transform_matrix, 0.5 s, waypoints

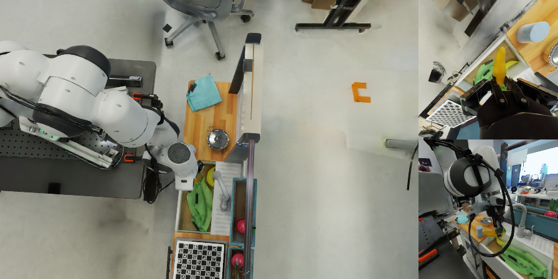R 539 -169 84, 8 -13 -99, 67 74 -4, 25. Camera 620 -272 1318, -2 22 -98, 99 10 0
matrix: -0.736 0.672 0.083 0.539 0.661 0.739 -0.131 -0.169 -0.149 -0.041 -0.988 0.084; gripper: 0.025

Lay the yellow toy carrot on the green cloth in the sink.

matrix: -0.435 0.899 -0.045 0.554 0.851 0.394 -0.347 -0.289 -0.295 -0.189 -0.937 0.015; gripper: 0.000
